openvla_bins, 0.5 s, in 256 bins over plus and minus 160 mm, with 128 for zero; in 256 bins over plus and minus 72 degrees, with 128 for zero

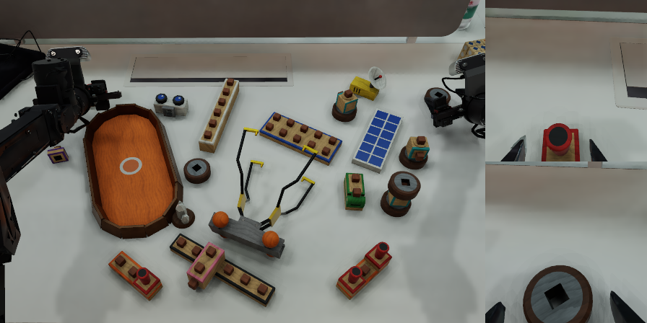R 434 -140 943, -26 -36 90, 95 -27 17, 73. L -333 -153 942, -7 -38 92, 100 -8 4, 44. Camera 698, -2 -61 -79

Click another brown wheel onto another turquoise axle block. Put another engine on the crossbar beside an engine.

125 125 135 128 128 128 112 128 125 136 128 128 127 17
